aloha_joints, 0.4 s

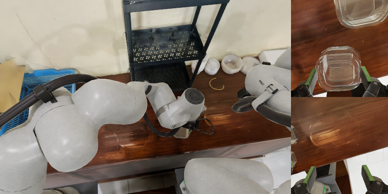R joints -10 -33 -32 -154 -20 124 -8, 273 -553 231, 0 0 -100, -28 -96 0, 91. L joints -42 35 -25 -110 19 141 -60, 254 -268 52, -3 -2 -100, -27 -96 3, 88. Camera -15 -50 978, 45 -7 -89, -14 -99 0
[-0.727, 0.604, -0.432, -1.918, 0.327, 2.454, -1.042, 0.97, -0.173, -0.569, -0.552, -2.688, -0.347, 2.161, -0.136, 1.00]

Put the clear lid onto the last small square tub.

[-0.757, 0.608, -0.411, -1.883, 0.353, 2.417, -1.055, 0.77, -0.173, -0.569, -0.552, -2.688, -0.347, 2.161, -0.136, 1.00]
